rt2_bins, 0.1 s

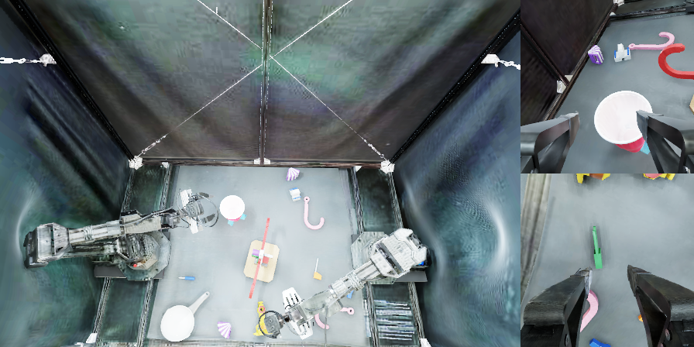R -208 -118 89, -3 6 -100, 92 38 0, 33. L 149 177 210, 43 -77 -46, -90 -33 -30, 54. Camera -219 16 1240, 44 -1 -90, 1 -100 1

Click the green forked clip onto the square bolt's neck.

0 126 120 118 129 128 133 121 122 123 122 125 130 118 26
